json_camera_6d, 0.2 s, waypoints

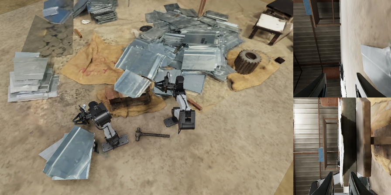R 75 -99 1264, -98 -16 15, 3 58 82, 21. L -527 179 1207, -92 37 -17, 6 55 84, 36. Camera 1233, 0 -56 -83
{"right": {"position": [0.075, -0.099, 1.264], "rotation": [0.216, -0.800, 0.560, 0.029, 0.578, 0.815], "gripper": 0.021}, "left": {"position": [-0.527, 0.179, 1.207], "rotation": [-0.397, -0.754, 0.524, 0.064, 0.546, 0.835], "gripper": 0.036}}

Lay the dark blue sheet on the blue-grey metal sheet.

{"right": {"position": [0.075, -0.099, 1.266], "rotation": [0.217, -0.795, 0.567, 0.030, 0.586, 0.810], "gripper": 0.022}, "left": {"position": [-0.526, 0.182, 1.208], "rotation": [-0.396, -0.747, 0.534, 0.070, 0.555, 0.829], "gripper": 0.036}}
